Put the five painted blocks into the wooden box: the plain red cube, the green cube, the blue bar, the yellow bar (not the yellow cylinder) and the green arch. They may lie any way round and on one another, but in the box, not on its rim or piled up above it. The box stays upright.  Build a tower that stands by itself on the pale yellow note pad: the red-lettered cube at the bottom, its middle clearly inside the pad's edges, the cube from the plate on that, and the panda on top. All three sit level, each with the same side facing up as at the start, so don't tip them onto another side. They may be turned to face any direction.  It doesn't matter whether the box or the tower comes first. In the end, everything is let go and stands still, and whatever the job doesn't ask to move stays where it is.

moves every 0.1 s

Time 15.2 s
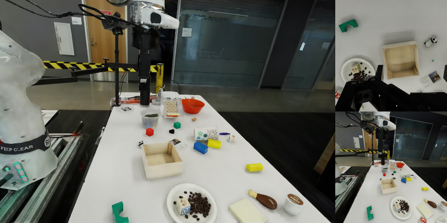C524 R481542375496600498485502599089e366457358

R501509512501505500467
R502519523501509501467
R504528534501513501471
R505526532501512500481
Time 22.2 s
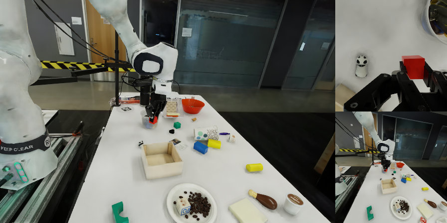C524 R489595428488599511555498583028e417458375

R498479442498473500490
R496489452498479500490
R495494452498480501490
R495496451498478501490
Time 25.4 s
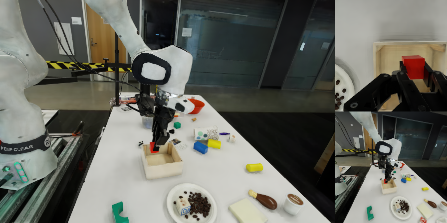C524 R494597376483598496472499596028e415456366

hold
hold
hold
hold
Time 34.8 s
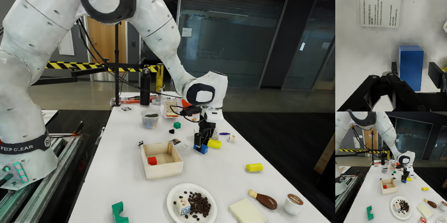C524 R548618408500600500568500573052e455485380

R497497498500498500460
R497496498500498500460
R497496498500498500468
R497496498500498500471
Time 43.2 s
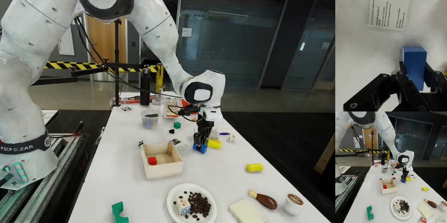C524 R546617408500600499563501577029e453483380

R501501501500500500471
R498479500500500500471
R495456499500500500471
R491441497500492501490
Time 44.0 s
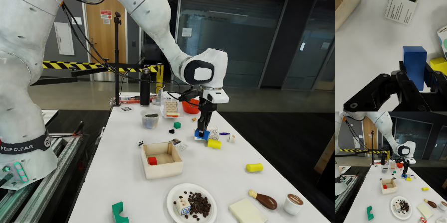C524 R544596405502600500545499589029e443472376

R446480468499475503490
R455488475499481503490
R456491476500481501490
R458493476500479500490
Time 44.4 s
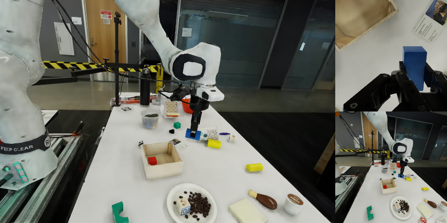C524 R532594397499600499525501597029e435465372

R465495480500483499490
R463494478500482499490
R461494476500480499490
R467494480500483499490
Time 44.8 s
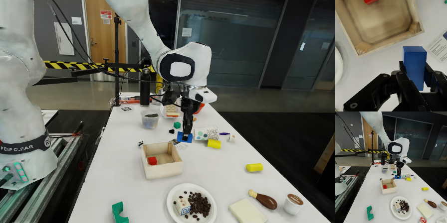C524 R522594391499600499506501600029e428461370

R467495479501483499490
R469496481501483499490
R470497482501484499490
R477497487501489499490
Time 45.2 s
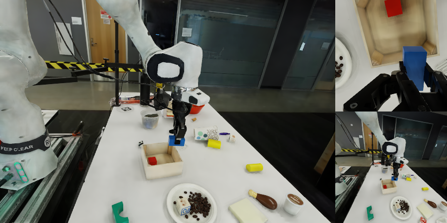C524 R515594385499600499490501600029e422459368

R481499491501490499490
R485502494501491499490
R488504495501492499490
R490504495501493499490
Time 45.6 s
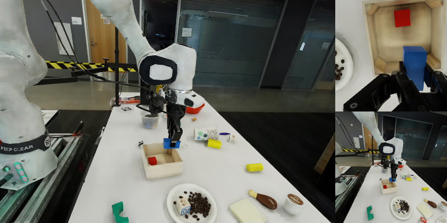C524 R510596382499600499480501598029e420458367

R492503495501494499490
R493502496501494499490
R494502496501495498490
R494502496501495498490
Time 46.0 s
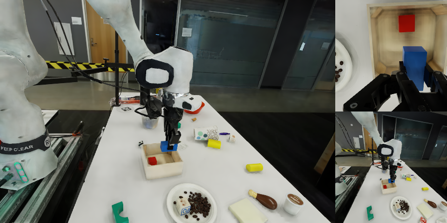C524 R508598381499600499474501597029e420458367

R495500497501496499490
R496498498
R499496499
R500495499
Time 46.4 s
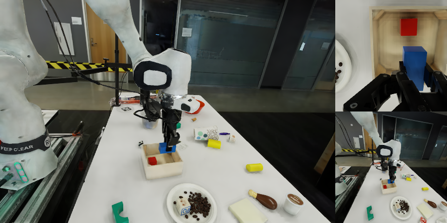C524 R506600380499600499471501596029e420458367

R500495500
R500495500
R500495500
R499496501
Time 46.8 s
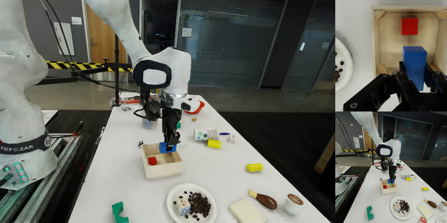C524 R507599380499600499471501596029e419457367

R499498501
hold
hold
hold
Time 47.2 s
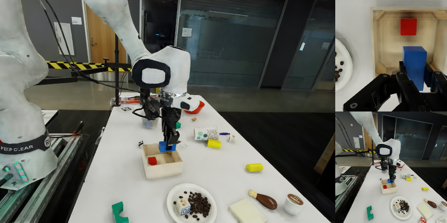C524 R506598380500600500471500596029e418457366

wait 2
R503516500
R504528500
R505534499
R505537499
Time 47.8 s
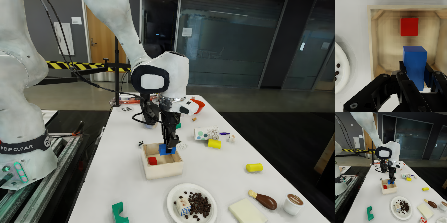C524 R506603381500600500471500596029e421458367

R505535499
R505531499
R506526498
R506521498
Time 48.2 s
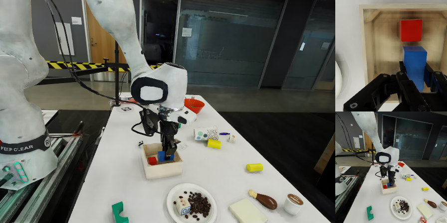C524 R506611381500600501471499596029e428461367

R507518497
R508516497
R508515497
R506510496
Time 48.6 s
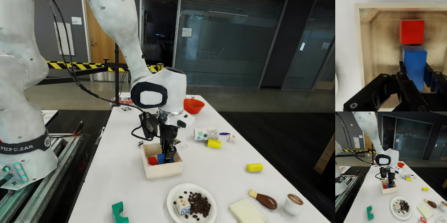C524 R505614381500600502471498596029e430462367

R503506496
R503504496
R504504496
R504504496
R504504496
R504504496
R504504496
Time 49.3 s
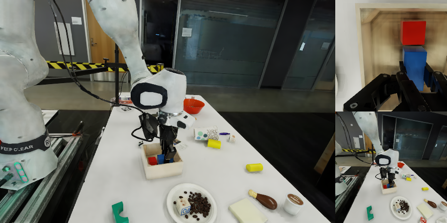C524 R505614381500600501470499595029e431463367

R503504497
R503503499
R503503501
R502502502
